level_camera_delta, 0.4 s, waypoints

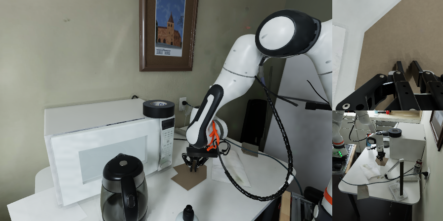R 161 535 711, -2 100 4, -100 -2 0, 20. Camera 551, 1 30 95, 100 -4 0

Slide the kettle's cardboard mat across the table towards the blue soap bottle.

R501514471498502498499
